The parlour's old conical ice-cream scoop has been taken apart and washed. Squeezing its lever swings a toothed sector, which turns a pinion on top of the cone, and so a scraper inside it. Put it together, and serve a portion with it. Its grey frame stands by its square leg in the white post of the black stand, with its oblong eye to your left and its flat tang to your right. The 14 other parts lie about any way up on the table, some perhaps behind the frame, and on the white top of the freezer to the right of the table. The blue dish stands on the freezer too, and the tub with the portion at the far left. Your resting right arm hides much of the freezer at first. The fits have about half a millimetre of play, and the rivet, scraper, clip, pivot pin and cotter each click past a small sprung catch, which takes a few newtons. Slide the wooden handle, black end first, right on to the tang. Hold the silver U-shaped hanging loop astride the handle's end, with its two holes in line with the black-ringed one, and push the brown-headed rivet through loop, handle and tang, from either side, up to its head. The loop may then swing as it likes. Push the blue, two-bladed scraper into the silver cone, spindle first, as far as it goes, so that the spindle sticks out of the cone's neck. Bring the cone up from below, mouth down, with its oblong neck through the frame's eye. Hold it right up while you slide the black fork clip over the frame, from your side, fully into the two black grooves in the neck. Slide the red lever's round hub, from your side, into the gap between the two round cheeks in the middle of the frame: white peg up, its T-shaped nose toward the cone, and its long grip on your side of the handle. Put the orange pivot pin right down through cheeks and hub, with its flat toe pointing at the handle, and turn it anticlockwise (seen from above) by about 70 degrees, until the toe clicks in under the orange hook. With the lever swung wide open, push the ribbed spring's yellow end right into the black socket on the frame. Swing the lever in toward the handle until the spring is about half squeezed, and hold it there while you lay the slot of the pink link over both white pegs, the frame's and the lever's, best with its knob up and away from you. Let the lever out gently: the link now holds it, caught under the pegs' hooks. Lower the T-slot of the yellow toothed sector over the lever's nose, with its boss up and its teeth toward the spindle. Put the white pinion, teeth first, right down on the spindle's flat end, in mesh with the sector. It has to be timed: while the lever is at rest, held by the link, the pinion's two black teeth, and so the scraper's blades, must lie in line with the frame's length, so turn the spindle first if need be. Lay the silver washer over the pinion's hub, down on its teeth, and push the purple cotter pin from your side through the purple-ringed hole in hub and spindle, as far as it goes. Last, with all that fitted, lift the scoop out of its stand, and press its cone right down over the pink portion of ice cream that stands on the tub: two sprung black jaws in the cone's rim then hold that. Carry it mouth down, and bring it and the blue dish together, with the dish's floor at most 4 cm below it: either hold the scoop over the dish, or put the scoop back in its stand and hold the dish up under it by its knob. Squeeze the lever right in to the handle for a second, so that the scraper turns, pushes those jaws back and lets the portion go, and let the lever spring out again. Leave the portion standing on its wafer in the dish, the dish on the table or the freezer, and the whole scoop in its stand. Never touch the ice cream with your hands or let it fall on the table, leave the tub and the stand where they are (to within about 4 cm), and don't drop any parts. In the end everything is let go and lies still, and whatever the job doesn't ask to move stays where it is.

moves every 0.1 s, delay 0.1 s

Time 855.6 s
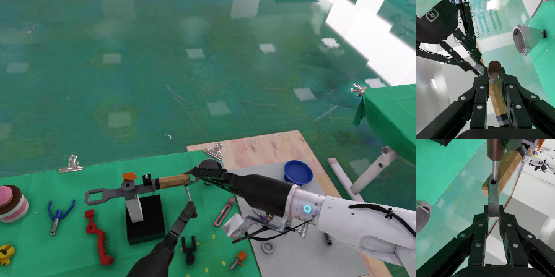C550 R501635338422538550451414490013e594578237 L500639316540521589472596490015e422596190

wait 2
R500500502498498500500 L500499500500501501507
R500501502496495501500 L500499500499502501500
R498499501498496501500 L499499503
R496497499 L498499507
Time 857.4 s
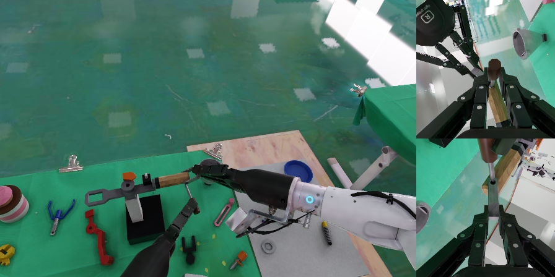C550 R501635340420539546452413490013e592577242 L501640319543522587472595490015e420595195

L492497506
L492497506
L492497505
L492497505
L492497506
L492497506
L495498504501499501490
L497499502500500500490
L498499502
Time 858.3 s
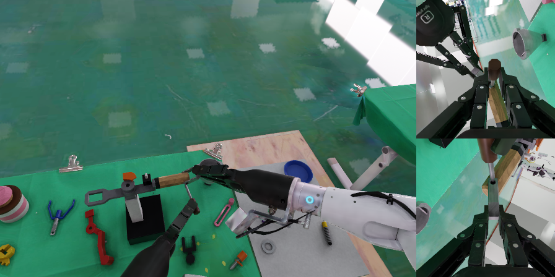C550 R501635339420539546452413490013e592577242 L501640319543522587472595490014e420595195

L499499499
L500499497
L501499495
R501500503 L501498497
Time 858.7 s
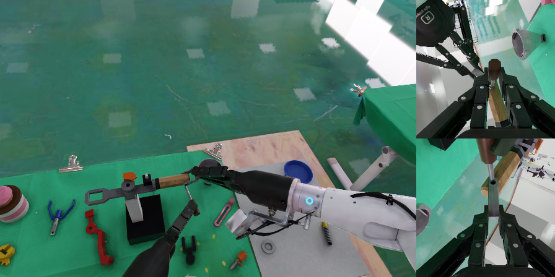C550 R501635338420539545452413490013e592577242 L501640318543522587472595490014e420595195

R502498505
R502498504
R501497504
R501498503
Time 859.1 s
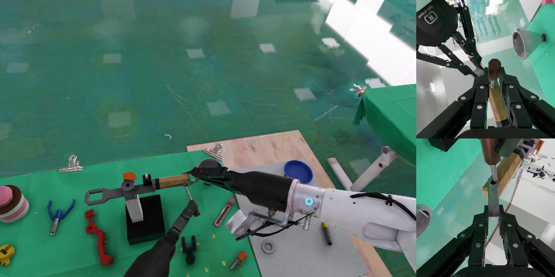C550 R501636338420540545452413490013e592577242 L501640318543522588472595490014e420595194

R501499502
hold
hold
hold
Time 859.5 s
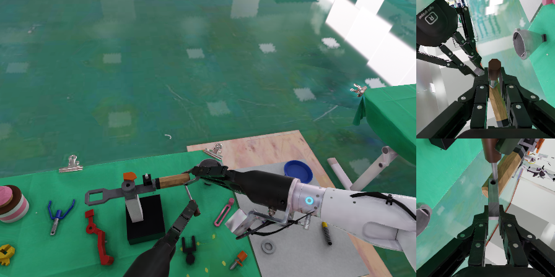C550 R501636339420539545452413490013e592577242 L501640318543522588472595490014e419595194

hold
R500499500500500501490 L499500500499504500490
R501499500 L499500499498508499490
L497499500498509500490
L498501498499509502490
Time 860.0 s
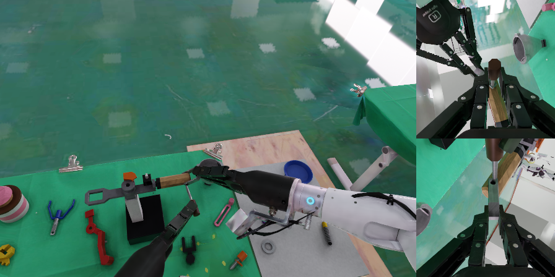C550 R501636339420539546452413490013e591577242 L501640318548523585474596489014e415593197

L498501499500506502490
L498501500501503502490
hold
hold
